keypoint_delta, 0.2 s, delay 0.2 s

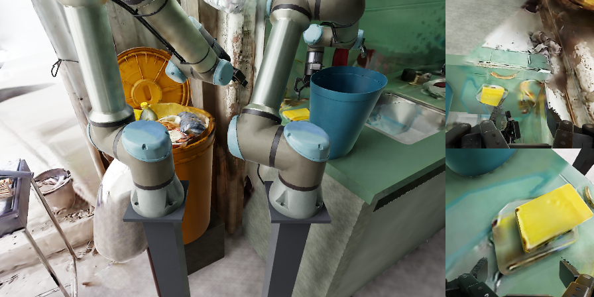R 400 519 1156, -8 92 -38, -98 0 21, 87. L 67 375 1031, 58 71 40, -56 0 83, 61. Camera 576, 0 56 83, 100 0 0

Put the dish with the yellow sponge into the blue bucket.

R502542499504500500495500501 L500500500497500504502500496
